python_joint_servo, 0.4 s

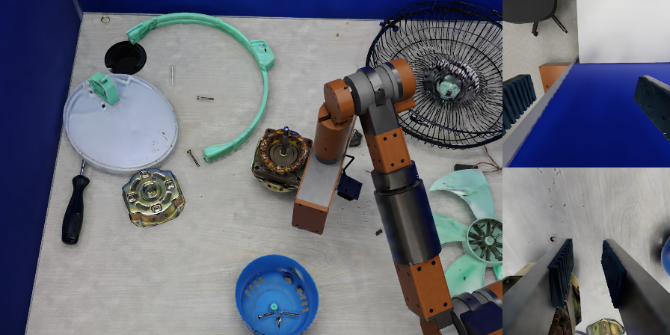R joints 136 -108 -106 -76 -2 125 130, 424 -72 78, 0 -2 -100, -96 29 0, 24. L joints -8 44 103 113 15 151 151, 260 461 443, 0 1 -100, 100 -2 0, 88. Camera 62 20 955, 43 1 -90, 3 -100 0
right.servo_j([2.371, -1.879, -1.848, -1.323, -0.027, 2.179, 2.267])
right.gripper.move(0.024)
left.servo_j([-0.143, 0.760, 1.802, 1.969, 0.254, 2.634, 2.644])
left.gripper.move(0.088)

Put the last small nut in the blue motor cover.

right.servo_j([2.412, -1.836, -1.797, -1.206, -0.015, 2.080, 2.296])
